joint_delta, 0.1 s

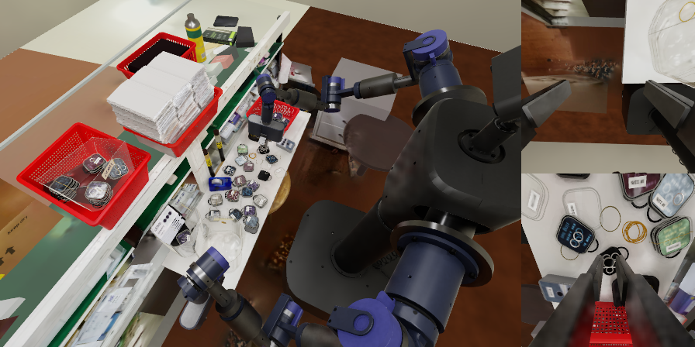R joints 143 -75 -114 -75 32 116 -57, 523 -208 62, 5 0 -100, 100 6 5, 15. L joints 58 82 -92 -110 -12 141 -18, 412 474 121, 1 0 -100, -1 -100 0, 90. Camera 235 488 1030, 21 -48 -85, -92 -40 0

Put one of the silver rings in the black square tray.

R514553515548531485415495
